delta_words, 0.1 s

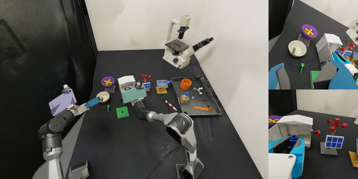R -36 754 643, -28 33 90, 95 0 30, 23. L -262 589 444, 16 47 87, 88 -46 8, 125. Camera 858, -1 75 66, 100 1 0

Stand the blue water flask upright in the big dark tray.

R right 31 up 14 near 18 cw 2 tipleft 1 close 11 L open 1
